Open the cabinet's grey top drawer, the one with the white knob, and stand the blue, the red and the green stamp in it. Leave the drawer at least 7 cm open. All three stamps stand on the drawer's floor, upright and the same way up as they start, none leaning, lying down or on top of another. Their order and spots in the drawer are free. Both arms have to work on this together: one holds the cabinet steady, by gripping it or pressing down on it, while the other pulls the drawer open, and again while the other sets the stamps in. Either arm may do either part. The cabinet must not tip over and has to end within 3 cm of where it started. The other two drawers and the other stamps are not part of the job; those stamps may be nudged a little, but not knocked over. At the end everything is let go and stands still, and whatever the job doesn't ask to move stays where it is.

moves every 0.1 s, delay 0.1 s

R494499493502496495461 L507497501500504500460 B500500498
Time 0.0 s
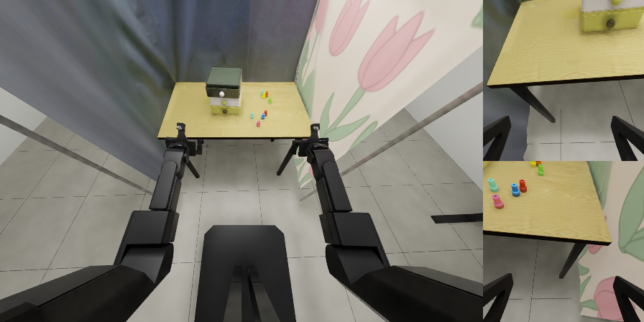C560 R578627353508553584599486500099e584604234 L439628353489554584599515503099e435604236

R491497486505494490461 L515493502499509499460
R483500478506490487475 L521488504499511499460
R484500475507489486500 L521481508501513500476
R486497476507489485500 L524477510502514499492
R484496477507489485500 L523479509502514500500
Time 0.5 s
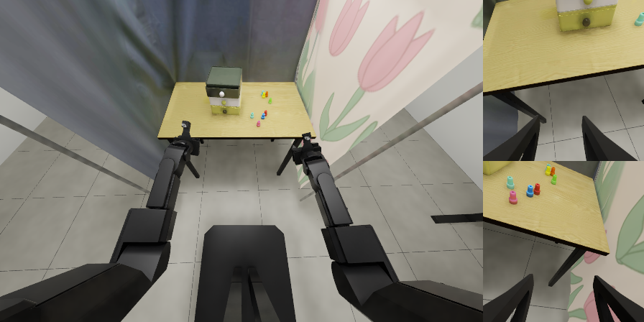C560 R571627345504544590594468511059e587604227 L448626354504557582598512487041e432603237

R482495477508489486500 L524481507501514500500
R482496476508489486500 L523482506500514500500
R483498476507489486500 L524480507501514500500
R483498476507489486500 L523480508501514500500
R483497476507489486500 L524481507501514499500
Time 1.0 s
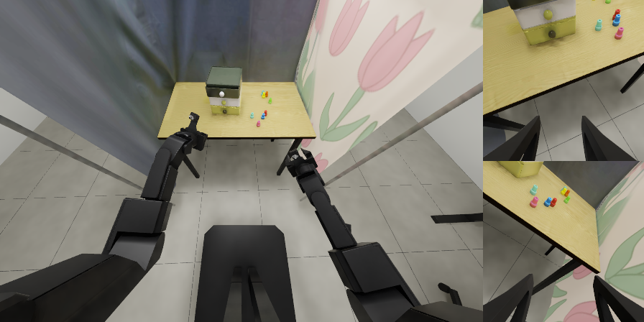C560 R562625334495530595579443522059e592602217 L460619356524558577592510463040e428600244

R482497475507489486500 L522483507500514500500
R482497476507489486500 L522486505499514500500
R481498476507489486500 L521488506499513500500
R482497476507489486500 L521491506499513500500
R481498475507489487500 L521491506499513500500
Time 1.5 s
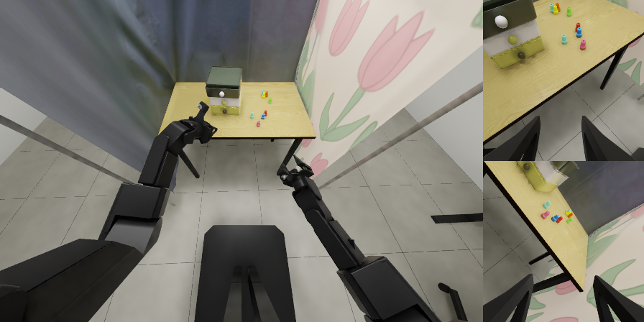C560 R551623322483519597555420526059e597598210 L474610359546558567579508439040e425595255

R482497476508488486500 L520491505498513500500
R481499475507488486500 L520490505498513500500
R482498475507489486500 L519491506498513500500
R481498475507488487500 L519491506498513500500
R481497475507488487500 L520492506498513500500
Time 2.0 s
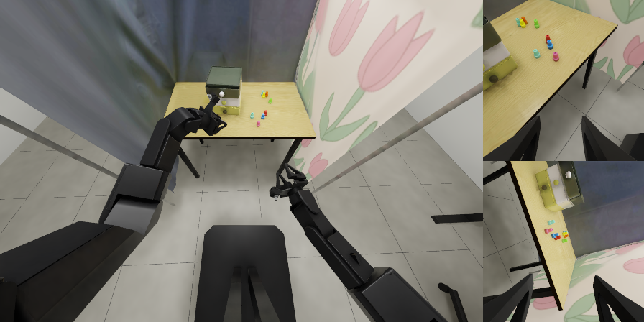C560 R542622311468512594527406521059e602595207 L485604361561559553562505422040e425590267

R482498475507489486500 L521491505498513500500
R481497475506489487500 L522492505498513500500
R482497475506489487500 L523491505498513499500
R490497484504492492500 L517495504498508499500
R492499486503493494500 L517497503498507499500
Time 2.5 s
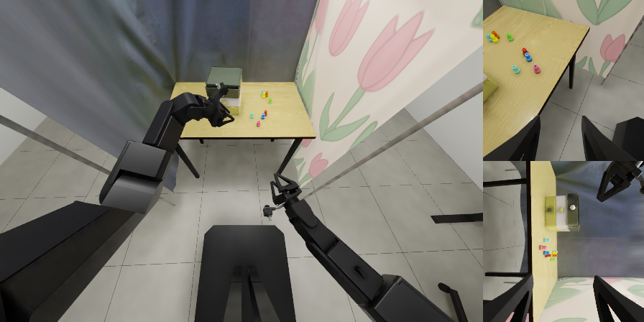C560 R534620302455510589504401513059e606593205 L493599363570560539546504411040e426583278

R490498485505493492500 L517498499498508499500
R489498484504493493500 L518495502498507499500
R492499487502495495500 L515494502499506499500
R495499490502496495500 L512497501499505499500
R495498490503496496500 L510499500499504499500
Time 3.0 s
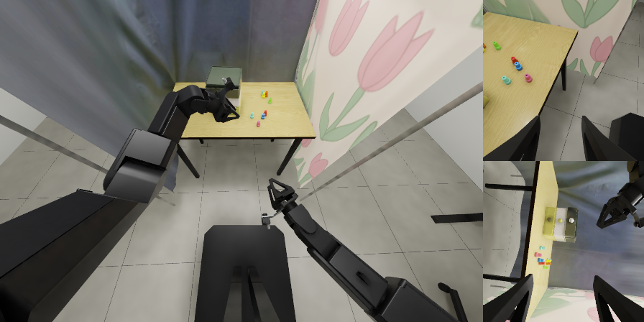C560 R529619297448511585491401507059e608591205 L499596364574560530536502407040e429579284

R495499490502496496500 L510499500499504499500
R495501490501496496500 L511497500499505499500
R495498490502496496500 L511496501499504499500
R495499490502496496500 L511497501499504499500
R497499492502497498500 L510498499500503499500
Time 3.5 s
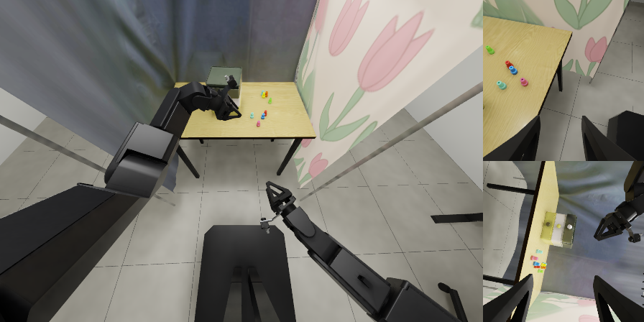C560 R527619294445511583484401503059e609591206 L501595364576560525531501405040e430576287

R499500495 L507500499
R501501496 L505500498
R501502496 L505500498
R501502496 L505500498
R500502497 L505500498
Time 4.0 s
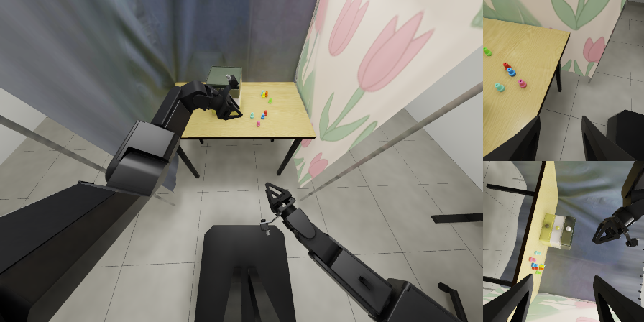C560 R527619293444511582483401502059e609591205 L502595364576561524530500405040e430576288

R500501498 L505500498
L504500499
hold
hold
hold
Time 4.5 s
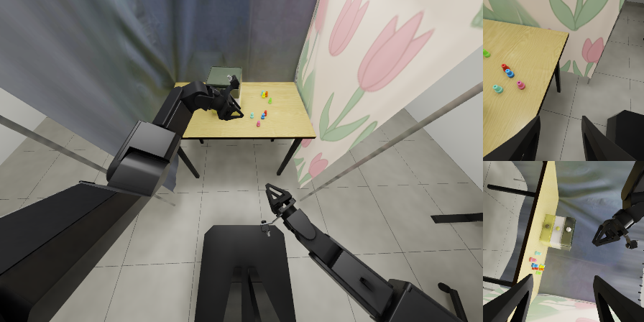C560 R527619292444511582483401502059e610590206 L503595364576560524529500404040e431576289

B505501500
B510503500
B514504500
B518505500
B519506500
B519507501
B519507500
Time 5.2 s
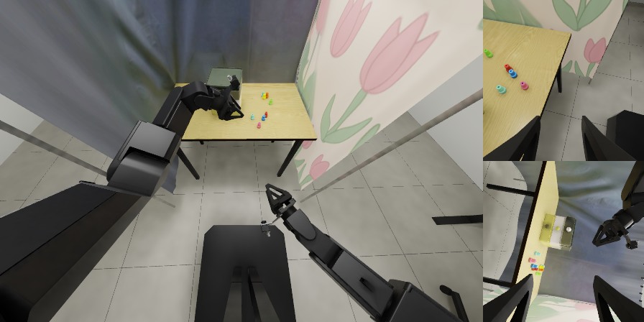C561 R526621291445511583483401502059e607592202 L503597363577560522528500404040e430577288

B519507500
B520507500
B520506500
B520506500
B520507500
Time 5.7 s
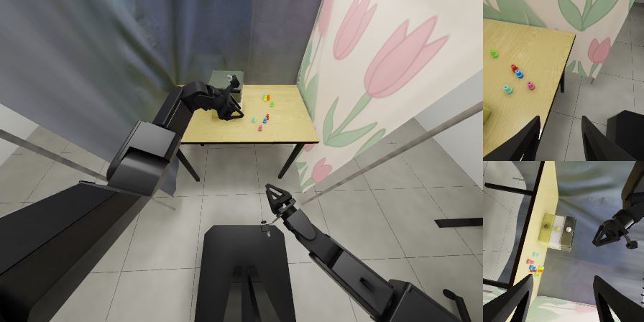C560 R524621290445511583483401502059e606592201 L502597362577560522528500404040e428578288

B519507500
B519507500
B519507500
B519507500
B520506500
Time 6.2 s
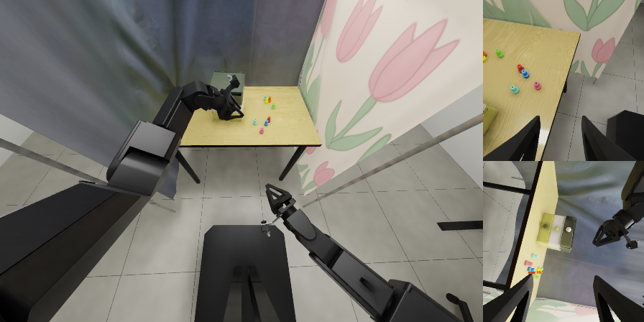C561 R524620291444511582483401502059e607591204 L500596363576560524529500404040e428576288

B520506500
B520506500
B520507500
B519507500
B519507500
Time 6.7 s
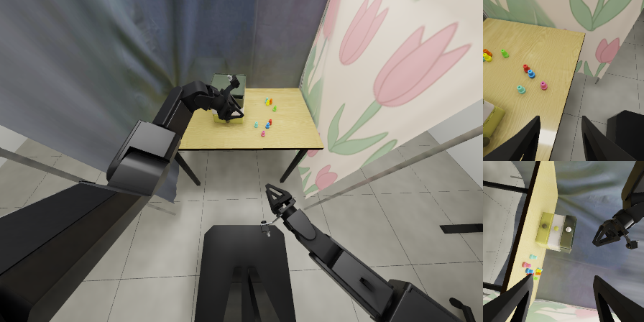C561 R521622290445511583483401502059e603593202 L498599362577560523528500404040e425579287

B519507500
B519507500
B520507500
B520507500
B520506500
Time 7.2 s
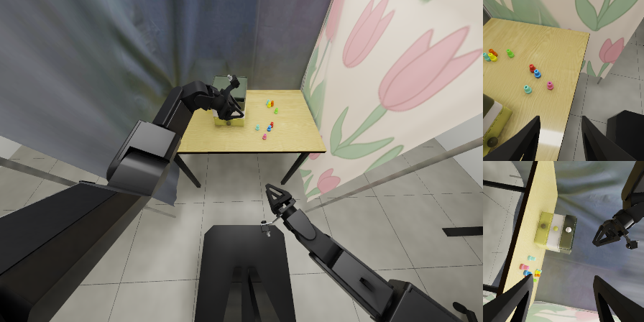C560 R526620291445511583483401502059e608591203 L503596363576560523528500404040e430576288

B520506500
B519506500
B519507500
B519507500
B519507500
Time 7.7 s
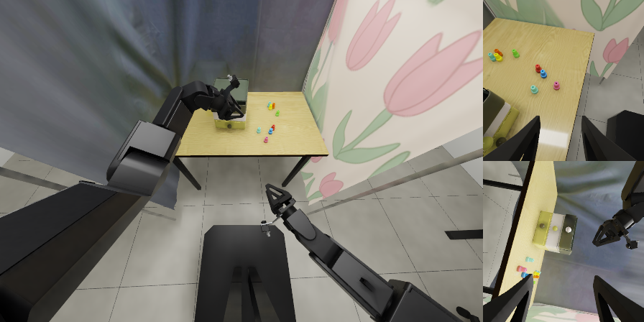C560 R524624290444511582483401502059e607595203 L500600362576560524529500404040e428581286

B520507500
B520507500
B520507500
B520506500
B519506500
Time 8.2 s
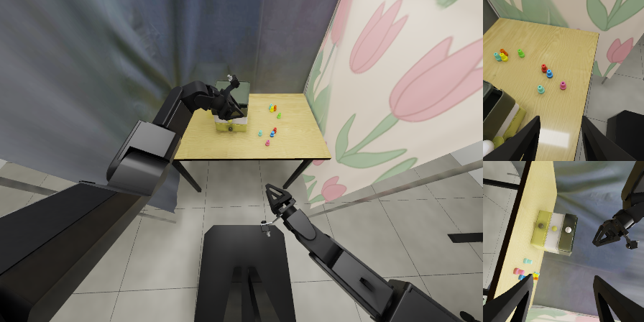C560 R526620293444511582483401502059e609591206 L502596364576560524530500404040e430577288

B519506500
B519507500
B519507500
B520507500
B520507500
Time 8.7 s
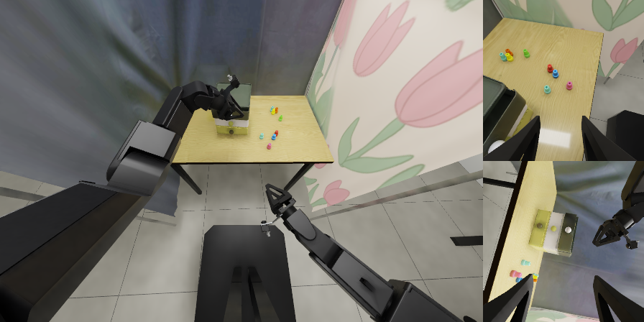C561 R524619292445511583483401502059e607590205 L501595364576560523529500404040e428576289

B520507500
B520507500
B519507500
B519506500
B519506500
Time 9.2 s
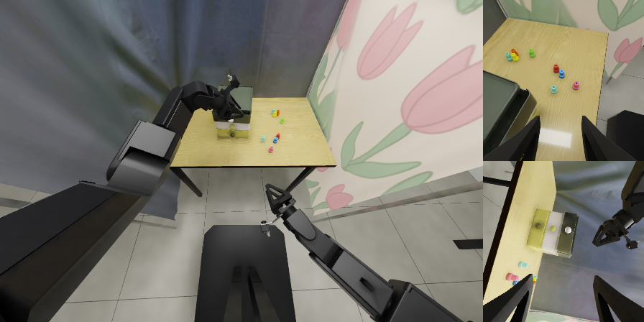C560 R523621291445511583483401502059e605592203 L500597363576560523528500404040e427578288

B519506500
B519507500
B520507500
B520507500
B520507500
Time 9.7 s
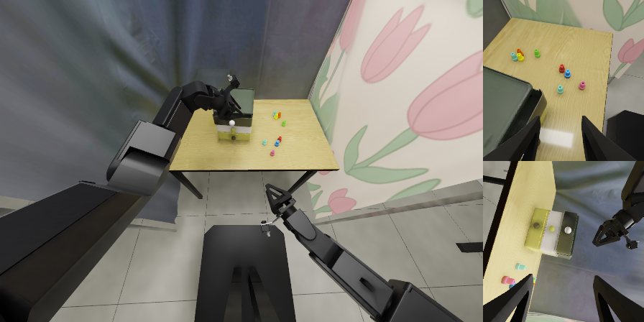C561 R523617294445511583483401502059e605588206 L500593366576560523528500404040e427574291

B520507500
B519507500
B519506500
B519506500
B519506500
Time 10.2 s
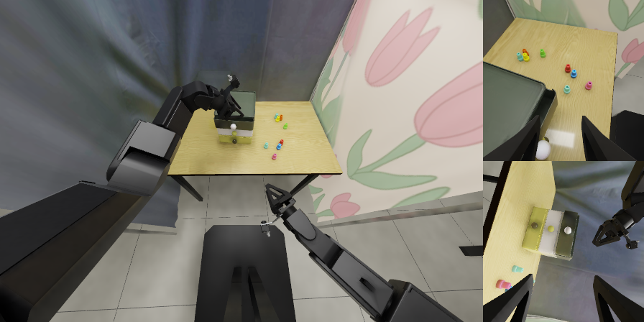C560 R521620292446511583483401502059e603591203 L499596364577560522527500404040e425577290

B520507500
B520507500
B520507500
B520507500
B519507500
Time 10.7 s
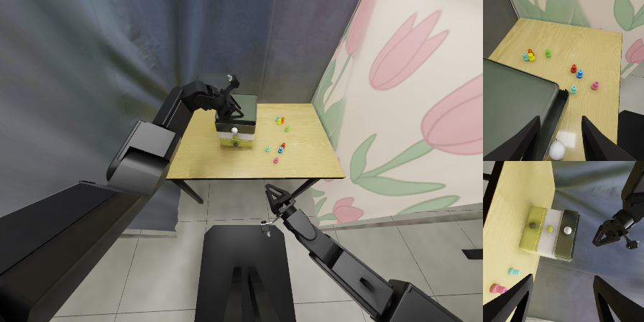C561 R524621290444511582483401502059e606592202 L500597362576560523529500404040e428578286

B519507500
B519507500
B519506500
B520506500
B520506500
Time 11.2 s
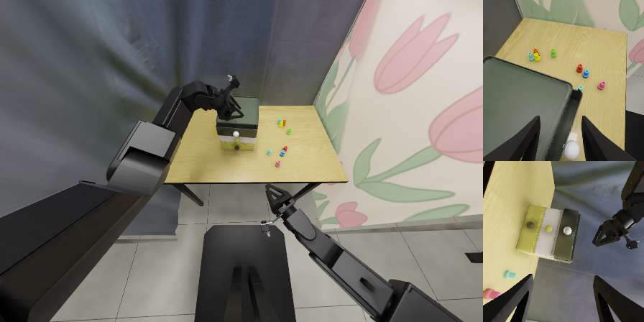C560 R525620291445511582483401502059e608591204 L502596363576560523529500404040e429577288

B520507500
B520507500
B519507500
B519507500
B519507500
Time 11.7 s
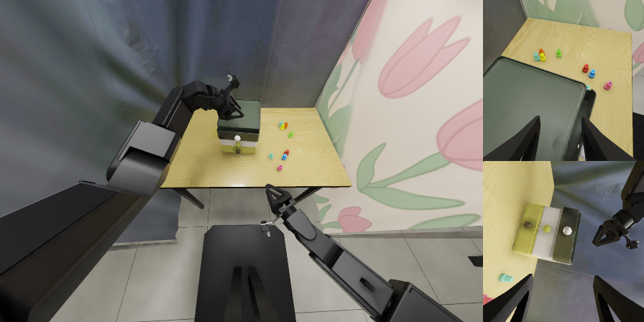C561 R526622292444511582483401502059e609593205 L502599364576560524529500404040e430579289

B519507500
B520506500
B520506500
B520506500
B520507500
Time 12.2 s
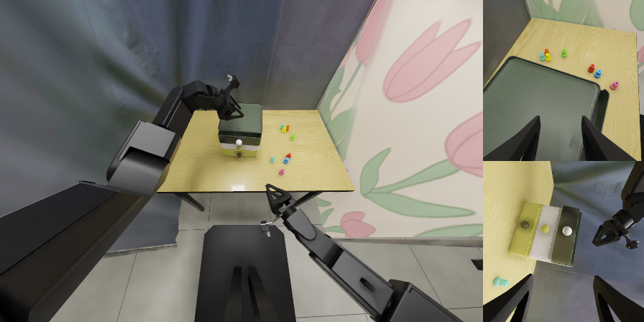C560 R524621295444511582483401502059e608592208 L501597367576560524529500404040e429578291

B519507500
B519507500
B519507500
B519507500
B520507500
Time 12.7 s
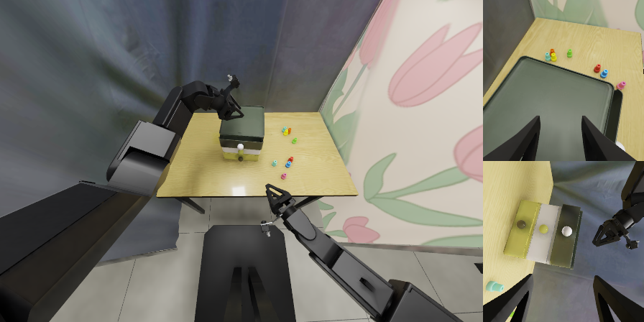C561 R524621290445511583483401502059e606592202 L502597363576560523528500404040e428577288

B520506500
B520506500
B520506500
B519507500
B519507500
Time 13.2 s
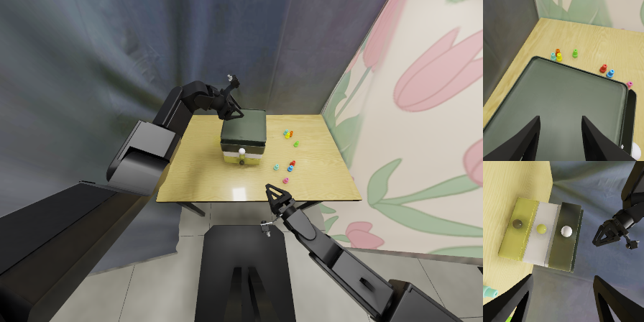C561 R522620290445511583483401502059e604591202 L500596362576560523528500404040e426577287

B519507500
B519507500
B520507500
B520507500
B520506500
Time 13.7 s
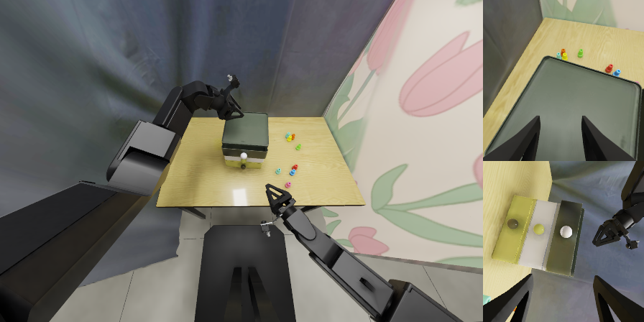C560 R524622292445511583483401502059e605593203 L501598364577560522528500404040e428578289

B520506500
B519506500
B519507500
B519507500
B519507500
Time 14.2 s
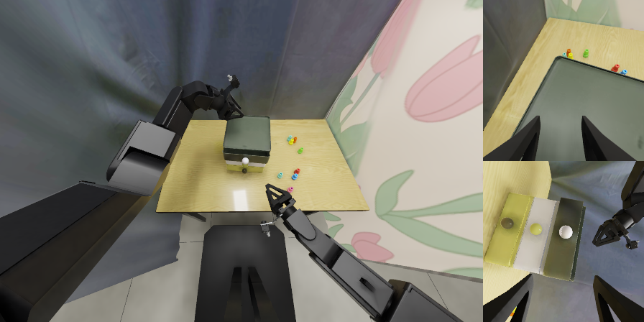C560 R521619294444511582483401502059e604590207 L497595366576560524530500405040e425575290

B520507500
B520507500
B520507500
B515505500
B510504500
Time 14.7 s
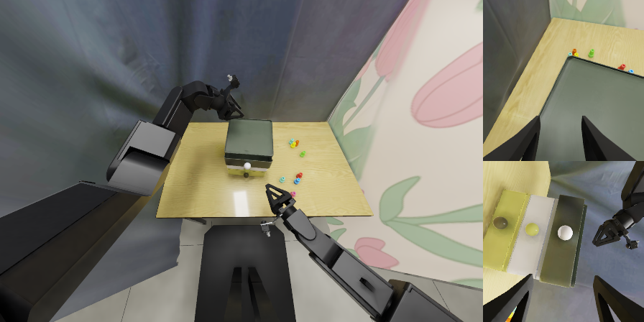C560 R525618287444511582483401502059e608589200 L501595359576560524530500405040e429575282

B505502500
hold
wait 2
R495501505 L499505499
R491502510 L499510498499500501500
R483501520500499500500 L497521495498500503500
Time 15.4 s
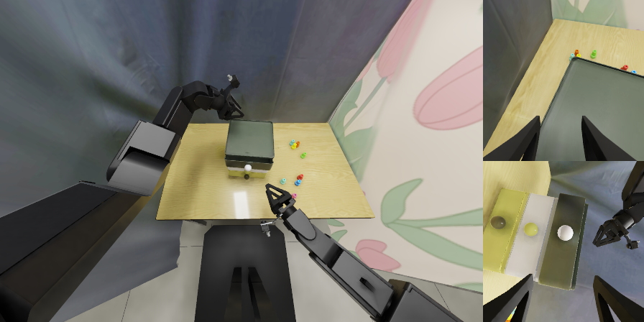C560 R526618293445512582483402502059e607590205 L503594364577560524529501404040e430575289

R476502527 L497527494498500504500
R474502530501499502500 L498532491497500503500
R475504528 L498533491497501502500
R482505520 L498526492497501502500
R485504516 L498520494497500501500
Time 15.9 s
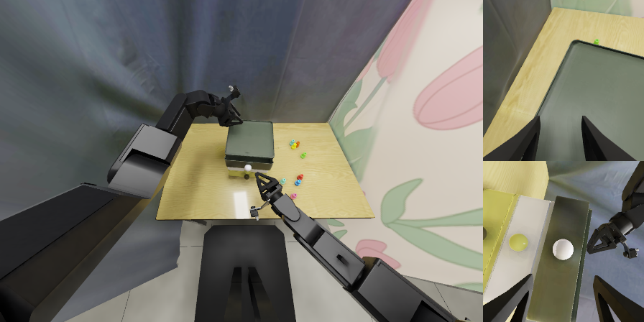C560 R516619306444511582483401501059e600596215 L501604363574563523528501404040e430576288

R486504514499499500500 L500517495
R487503513 L499517494
R488500511 L500517494
R489501509 L500516494
R491501506 L500514494
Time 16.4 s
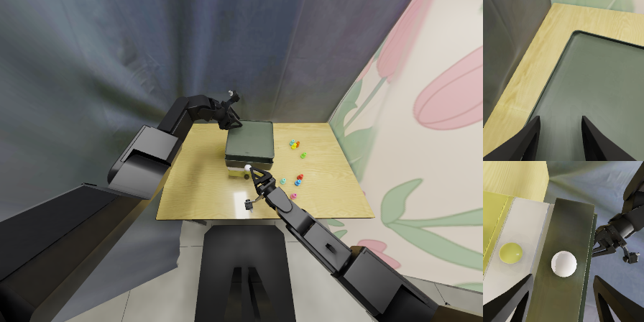C560 R512621310443512581482402502059e596599220 L501608363574563523529501404040e430576287

R492500506 L501514494
R491501507 L501515495
R491500507 L501514494
R491499507 L502513494
R491500507 L502513495
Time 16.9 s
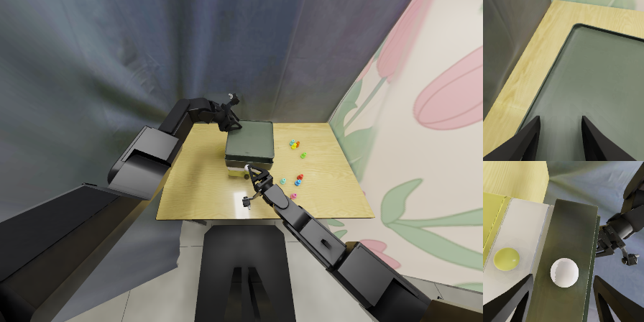C560 R510621313443512581482402502059e594600222 L501610363574563523529501404040e430576287

R491501506 L502514494
R492499505 L502511494
R494500502 L502511494
R495500501 L502511494
R495499501 L502511494
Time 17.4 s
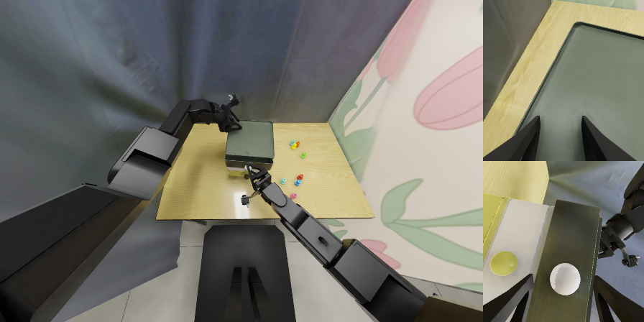C560 R510621314443512581482402502059e593600224 L501611363574563523529501404040e430576287

R495499501 L502511494
R496499502 L502511494
R498500501 L502510494
L502510494
L502510494
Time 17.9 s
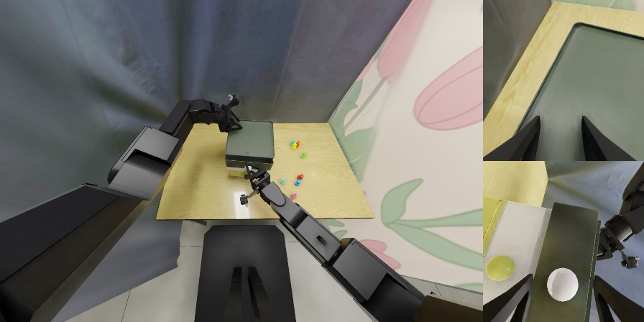C560 R508621315443512581483402502059e592600224 L501611363575562523529501404040e430576287

L502509494
L501509494
L501509494
L501509494
L501509494
L501509494
L502509494
R500500500500500500460 L501509494
R500500500500500500460 L501509494
R499500500500500500460 L501509494
R499500500500500500473 L501509494
R500500500500500500473 L501509494
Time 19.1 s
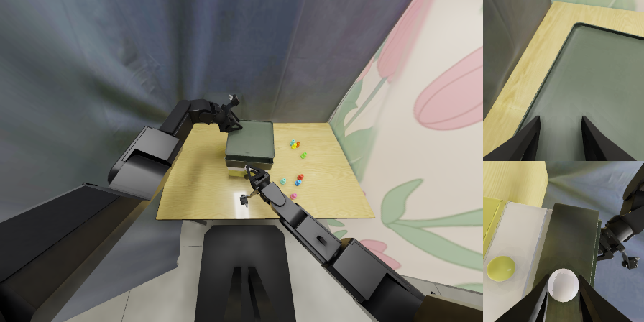C560 R508621314443512581483402502028e592600223 L501611363575562523529501404040e430576287

R499500500500500500473 L501509494
L501509494
L501509494
R499500492 L501509494
R498500484 L501509494
R497502471 L501509494
R496502460 L501509494
R496502456 L501509494
R496502459 L501509494
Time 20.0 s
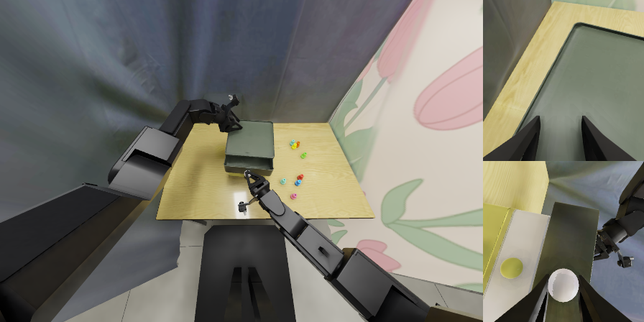C560 R507621304445512582482402502028e592600217 L501611363575562523529501404040e430576287

R497502470 L501509494
R498502474 L501509494
R498502475 L501509494
R498502474 L501509494
R498502478 L501509494
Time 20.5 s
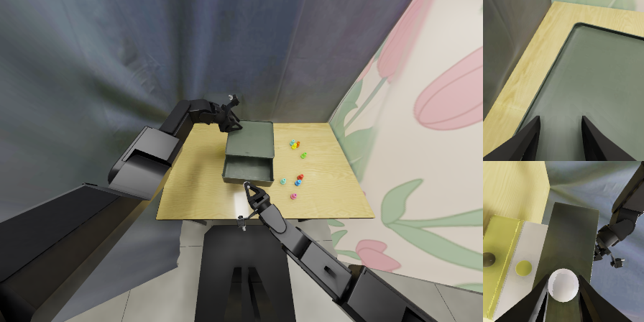C560 R506621295444512582483402502028e594598211 L501611363575562523529501404040e430576287

R499502482 L501509494
R499502483 L501509494
R499502484 L501509494
R499502483 L501509494
R499502483 L501509494
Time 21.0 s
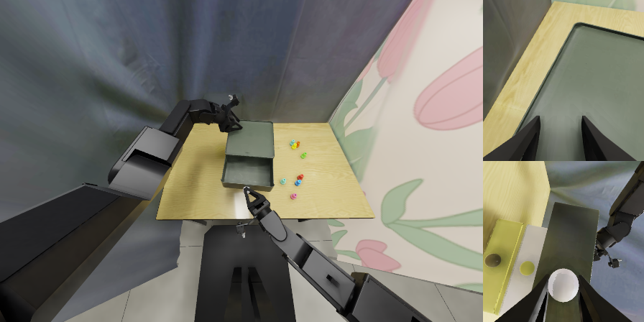C560 R506621291444512582483402502028e594597208 L501611363575562523529501404040e430576287

R499502483 L501509494
R499502486 L501509494
R499502489 L501509494
R499502491 L501509494
R499502490 L501509495
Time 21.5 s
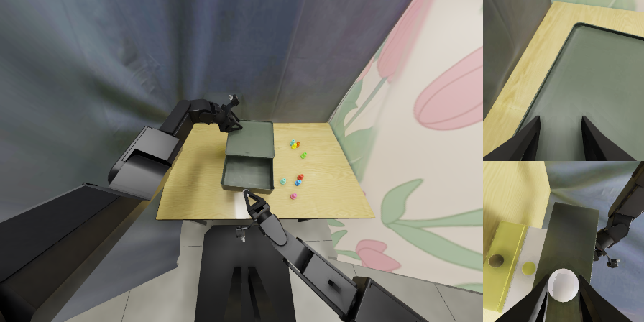C560 R506621288444512582483402502028e595597206 L501611363575562523529501404040e430576287

R500502492 L501509494
R500502496 L501509494
R500502498 L501509494
R500502499 L501509494
R500502499 L501509494
L501509494
L501509494
L501509494
L501509494
L501509494
R500500500500500500529 L501509494
R500500500500500500529 L501509494
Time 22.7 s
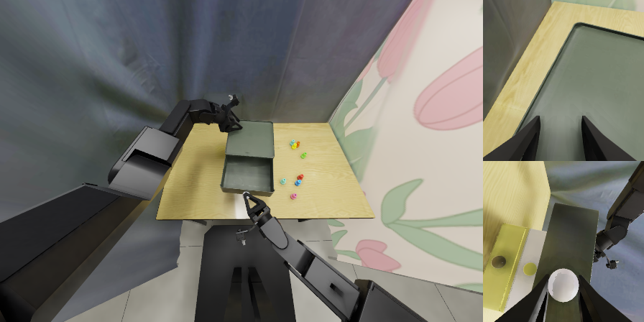C560 R505621286443512581483402502030e595596205 L501611363575562523529501404040e430576287

R501500501500500500526 L501509494
R504500505501501500507 L501510494
R504499505 L501509494
R504500505 L501510494
R503500504 L501509494
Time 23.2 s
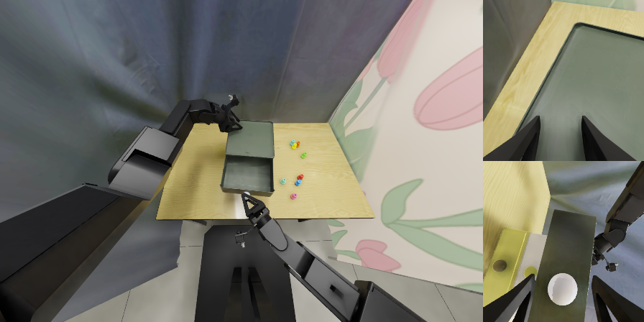C560 R505621285442512580483401503056e596595204 L501611363575562523529501404040e430576287

R508499496 L501509494
R513498489 L501509494
R523500481497505503500 L501509494
R529499477494509507500 L501509494
R520500484495507505500 L501509494
R519500492495509506500 L501509494
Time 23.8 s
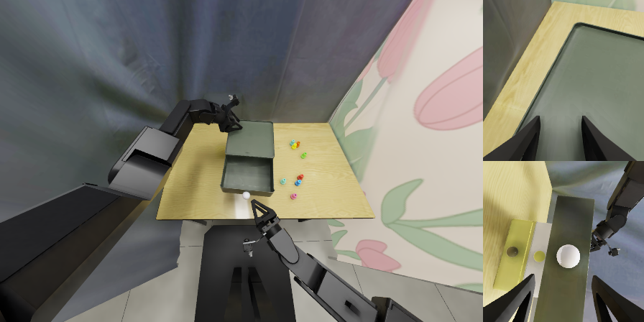C560 R514622277447514584488401509056e601591197 L501611363575562523529501404040e430576287

R523497498494513510500 L501509494
R525501495492514510500 L501509494
R523502493491515511500 L501509495
R523501497492515511500 L501509494
R522500497492515511500 L501509494
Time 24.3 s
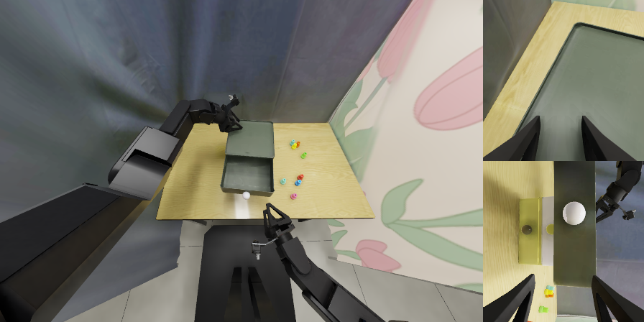C560 R526623275464518592507403522056e602587190 L501611363575562523529501404040e430576287

R521500499493515511500 L501509495
R520500500493515511500 L501509495
R520502503492516511500 L501509494
R519500504493516512500 L501509494
R517500506493515512500 L501509494
